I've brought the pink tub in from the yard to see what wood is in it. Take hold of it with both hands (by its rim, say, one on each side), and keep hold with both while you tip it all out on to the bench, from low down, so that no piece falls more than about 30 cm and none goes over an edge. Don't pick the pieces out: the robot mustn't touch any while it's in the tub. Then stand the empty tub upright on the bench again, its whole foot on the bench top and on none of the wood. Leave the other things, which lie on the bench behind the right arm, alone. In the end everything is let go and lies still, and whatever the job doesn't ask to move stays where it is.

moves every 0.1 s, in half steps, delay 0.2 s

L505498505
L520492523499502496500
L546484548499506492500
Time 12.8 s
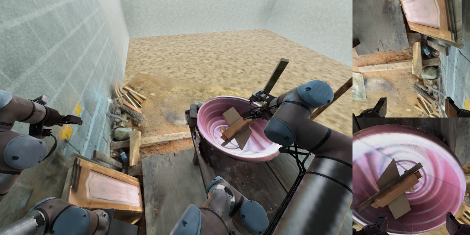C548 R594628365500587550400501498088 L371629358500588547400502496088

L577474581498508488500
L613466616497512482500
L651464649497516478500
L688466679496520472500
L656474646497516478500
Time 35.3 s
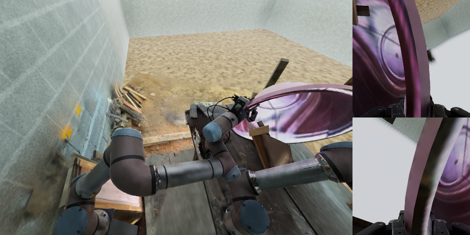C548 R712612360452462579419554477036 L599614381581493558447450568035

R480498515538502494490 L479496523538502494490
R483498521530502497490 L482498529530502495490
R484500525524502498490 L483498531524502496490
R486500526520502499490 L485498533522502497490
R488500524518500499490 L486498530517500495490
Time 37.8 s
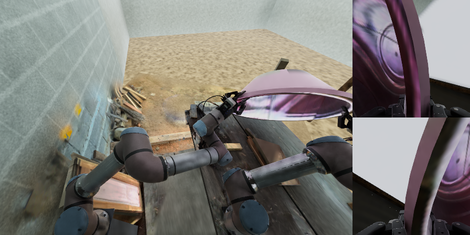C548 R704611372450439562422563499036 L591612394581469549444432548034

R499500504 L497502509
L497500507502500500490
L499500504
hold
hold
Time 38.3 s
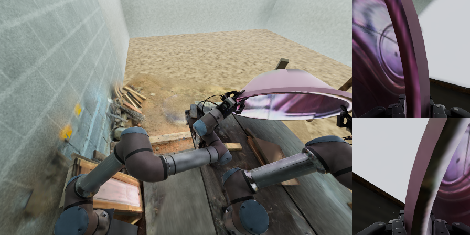C548 R704611373450439562423563499036 L591612395581468549444432548034

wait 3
R496492503498500502490 L494492501496500501490
R489482506494500503490 L486482500492498501490
R481472509490498504490 L478474501488498502490
R476462512486498502490 L472462500486496502490
R472458512484498502490 L467458499484496502490
R474460512486498502490 L469462499486496502490
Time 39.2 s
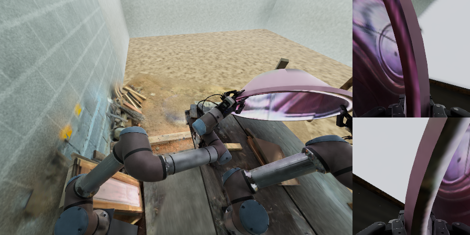C548 R703610373450440562422562498037 L590611395581470550445433549034

R474462512484498502490 L470462501486496502490
R472462514484496502490 L470462501484496502490
R472462514484496502490 L468462501484496502490
R470460517482496501490 L466460501482496503490
R468460517482496501490 L464460502482496503490
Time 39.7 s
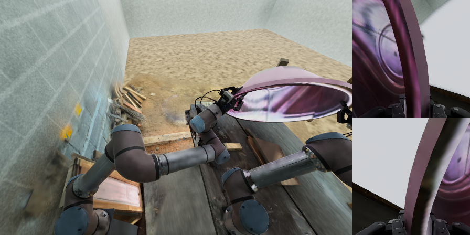C548 R699604375450444566421561492037 L586606396581475554445436553034

R470464517484498500490 L468464503484496502490
R470468517484498502490 L466466503484496502490
R469470519484498502490 L464468506484496500490
R467470521482496503490 L462468506482496501490
R465470524482496501490 L460468506482496501490
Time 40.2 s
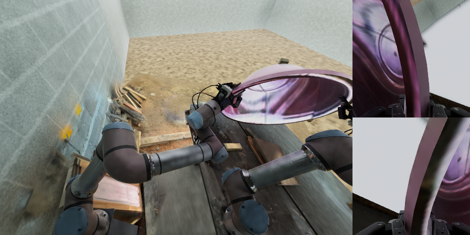C548 R695599377450449570420559485037 L582602396580481557445440557034

R463470524480496501490 L458466506480496501490
R467474521482496501490 L464470506482496503490
R465478524482496501490 L463474508482496503490
R465482524482496501490 L461478508482496503490
R462484528480496501490 L459482510480496503490
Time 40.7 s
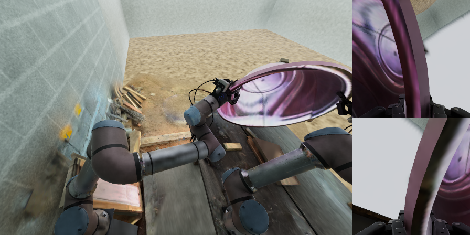C548 R691595381449455573420556478037 L577598397579487560444445562034

R460486528478496501490 L455484511478494501490
R458486531478496501490 L455484511478494501490
R464488526480496501490 L459486510480494501490
R464492528480496501490 L459490510480496501490
R464496528480496501490 L459494510480496501490
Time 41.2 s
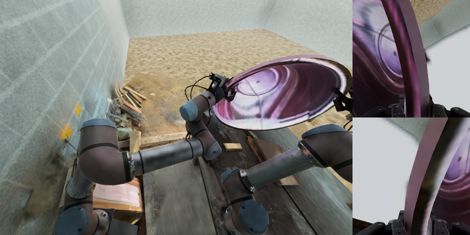C548 R686593384448462577420552471037 L571595398578494562444450566034

R462500530480496499490 L459498512480496501490
R460502532480496499490 L457500513478494501490
R461504534480496499490 L457502513478494501490
R462502532482496499490 L459500512480494503490
R462504532482496499490 L459502512480494501490
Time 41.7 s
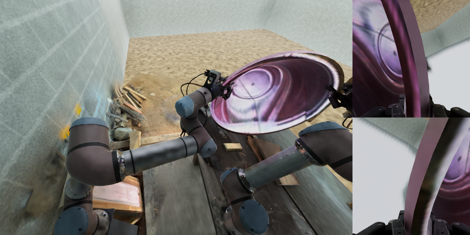C548 R680593389447470579420547464037 L566595400577502564443457570034

R463506534482496499490 L460504514482496501490
R463508534482496499490 L460506514482496501490
R463508536480496499490 L460506514482496501490
R463510536480496501490 L460506514480496501490
R468508531484498500490 L465504511482496501490
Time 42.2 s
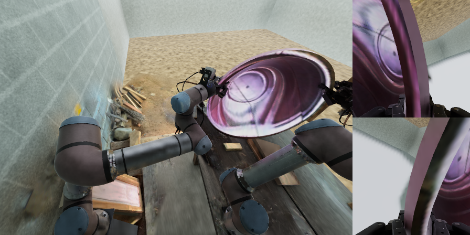C548 R675594393445477580420543457036 L560596402575509566441464572034

R468510531484498500490 L466506513482496501490
R468510531484498498490 L466508513484496500490
R467512533484498498490 L464510516482496501490
R465512534482496499490 L464512516482496501490
R465512534482496499490 L462512516482496501490
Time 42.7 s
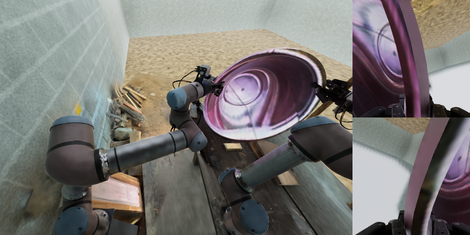C548 R670596398443484581421538452036 L555598404574516566440470574034

R468512531484496498490 L466510515484496500490
R468512531484498498490 L466512515484496500490
R466514532484498498490 L466512517484496500490
R467514533484498498490 L465514520482498501490
R465516534482498499490 L463514522482498499490
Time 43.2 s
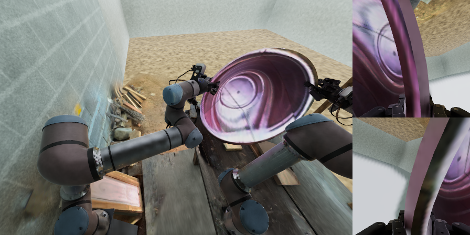C548 R666598403442492581422533447036 L551600407572522566439476575034

R466514532484498498490 L467514519482498499490
R468516531484498498490 L467514519482498499490
R468516531484500498490 L467516521482498499490
R466518532482500499490 L465516524482498501490
R468516529484500498490 L467516523482500501490
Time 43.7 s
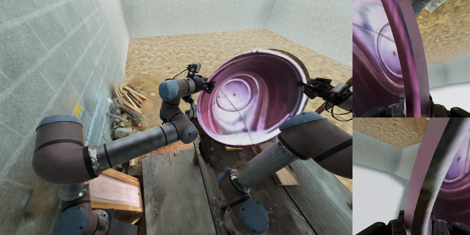C548 R661601407441499581422528443036 L546603410572528564438483577034

R468518529484500498490 L467518523482500501490
R470518529484500498490 L467518525482500501490
R470520531484500498490 L469520525482500499490
R472518529486500498490 L471516523484500498490
R472520529486502498490 L471518523484500498490
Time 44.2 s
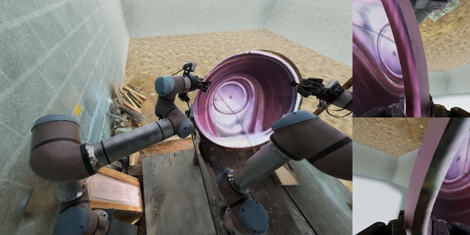C548 R656604412440507580423522441036 L541606414571534561438490578034

R474520528486502498490 L471520523484500498490
R472522531486502498490 L471522525484500500490
R476518528488500498490 L475520522486500500490
R476518528488500498490 L475520524486500500490
R476520528488500498490 L475522524486500500490
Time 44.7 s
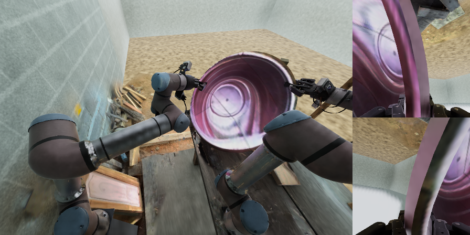C548 R652608416440513579423517439036 L537610417571539558438497578034

R476522528488500498490 L474524526486500500490
R474524528486500498490 L474526526484498500490
R479518523490500498490 L477522522488498500490
R479520523490500498490 L477522522488498500490
R480520525490500498490 L477524524488500500490
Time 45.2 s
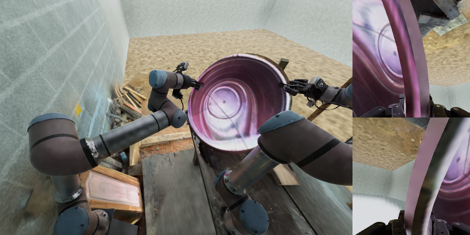C548 R649612420440519578423512438036 L534614421571544555438503578034

R478524526488500498490 L476526526486500500490
R476526528488500498490 L474528526486500500490
R474526530488502500490 L474528526484500500490
R478522526488502500490 L477526524486500500490
R478522528490502500490 L477526524486500500490
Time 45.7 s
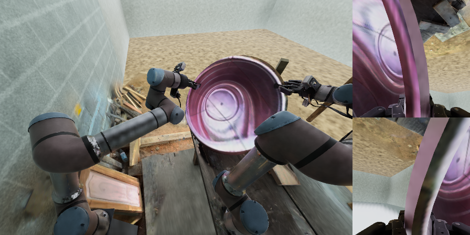C548 R646616423440525576423508437036 L530618425571548552438508578034

R478524528488500500490 L477528524486498500490
R478524528488500498490 L478530526486498500490
R478526528488500498490 L476532526486498500490
R478530530488500500490 L476534528486498500490
R480528527488500500490 L478530526486500500490
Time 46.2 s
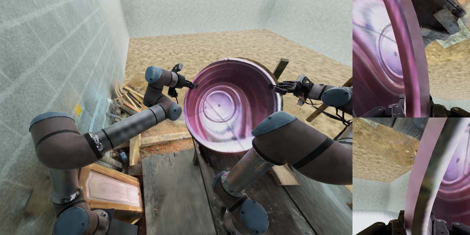C548 R642621427441530575423504437036 L527622428571551548438513577034

R480528527488500500490 L478530526486500500490
R480530527488500500490 L480532525486500500490
R480532527488500500490 L480532525484500500490
R480532529486500500490 L480534525484500498490
R480534529486500498490 L478534526484500498490
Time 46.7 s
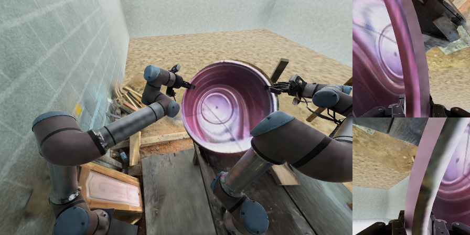C548 R639626431440535572423499437036 L524627432571555545438518576034

R482528525488500500490 L479530523486498500490
R482530525488500500490 L481530523486498500490
R482530525488500500490 L481530523486498500490
R482532527486500498490 L481534523484498500490
R482534527486500498490 L480536525484500500490
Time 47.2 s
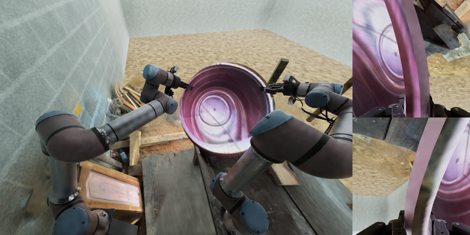C548 R636631435440540569423494437036 L521632436571558540438524574034

R482534529486500498490 L480536525484500500490
R484528527488500498490 L481532523484500500490
R484528527486500500490 L483532521484500500490
R484530527486500500490 L483534521484500500490
R482532527486500500490 L481534523484500498490
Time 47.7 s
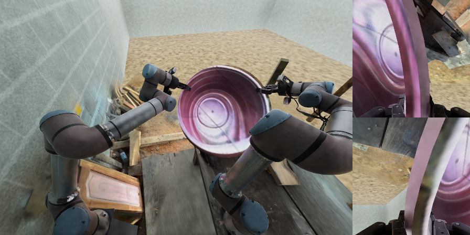C548 R634637438440546566423489438036 L519637440570561536438530572034

R482532527486500498490 L481536523484500498490
R482532527486500498490 L481536523482498499490
R484528525488500498490 L483532521484498500490
R486528524488500500490 L483532521484498500490
R486530524486500500490 L483532521484500500490
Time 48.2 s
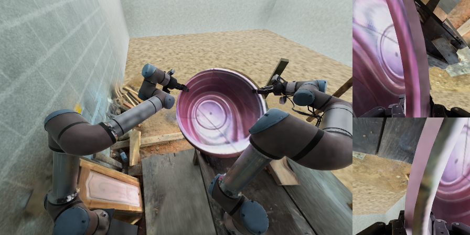C548 R631642442440551562423483439036 L516643443571564530438536569035

R484530525486500500490 L483534521484500500490
R484532527486500500490 L483536521484500500490
R484534527486500498490 L481538521482500501490
R486528524488500498490 L485534519484500500490
R486530524486500498490 L485534519484500500490
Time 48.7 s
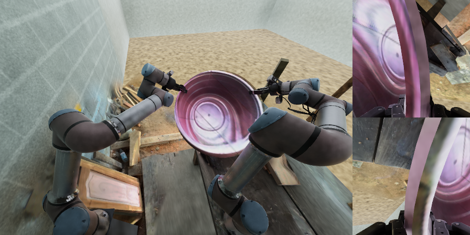C548 R629648445440556557423478440036 L514648446570566525437541566035

R485530523486500500490 L485534519484500500490
R486532524486500500490 L485536519484498500490
R486534524484500500490 L483538519482498501490
R484536525484500500490 L483540519482498501490
R485530521486500500490 L484534517484500500490
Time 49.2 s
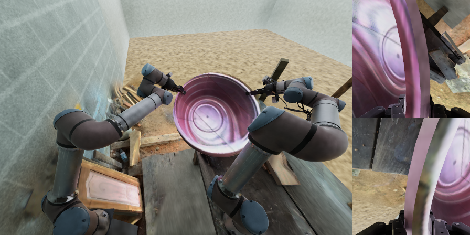C548 R627653448440560553423474442036 L511653449570568520437546563035

R487532520486500500490 L486536516484500500490
R487532520486500500490 L486538516484500500490
R487536520486500500490 L486540516482500501490
R487538520484500500490 L486542516482500501490
R487538520484500500490 L486542516482500499490
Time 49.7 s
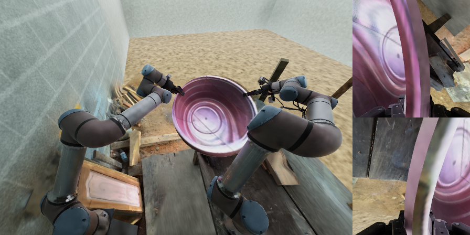C548 R624659451440564547423469445036 L509659452570570514437551559035

R489534520486500500490 L488538514484498500490
R491534518486500500490 L490540514484498500490
R493536517486500498490 L490540512484498500490
R493538517486500498490 L492542511482500501490
R493540517484500498490 L492544511482500501490
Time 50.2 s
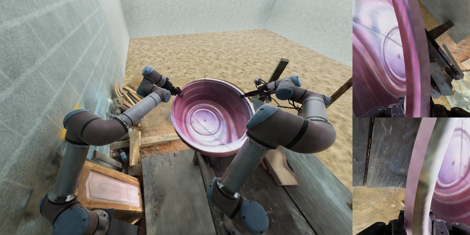C548 R623665453440568542423464448036 L508665455570571508437556554035

R493542517484500498490 L492546511480500501490
R494540515486500500490 L492542511482500501490
R494540513486500500490 L493542509482500501490
R496540513486500500490 L495544507484500500490
R496542511486500500490 L495544507484498500490
